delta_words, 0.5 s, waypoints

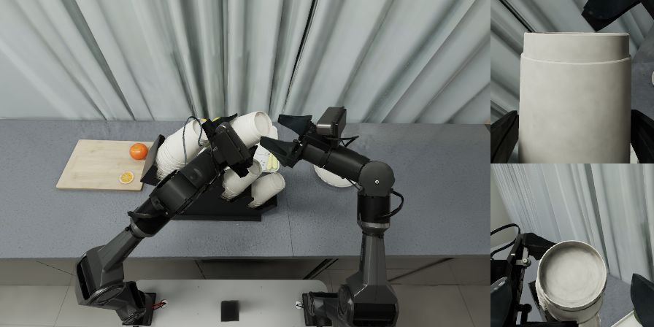R 75 412 366, -85 1 52, 52 21 83, 85. L 6 455 392, 53 19 82, 56 65 -51, 78. Camera 883, 2 83 56, 100 -3 0

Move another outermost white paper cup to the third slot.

R left 26 down 3 away 15 tipaway 1 tipleft 1 close 10 L right 0 tipaway 0 close 6
